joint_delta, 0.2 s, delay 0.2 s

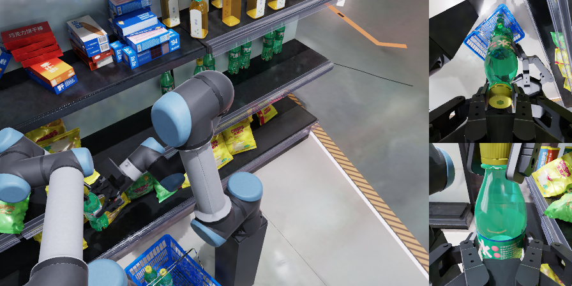R joints -169 -75 147 -179 -23 -72, 277 172 780, -7 92 -38, 100 7 0, 55. L joints -201 -116 128 -98 -116 -79, 275 177 879, -22 -38 -90, 86 -50 0, 31. Camera -455 218 1801, 53 -40 -75, -60 -80 0

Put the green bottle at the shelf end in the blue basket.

R500500500500500500530 L498502502501500499470
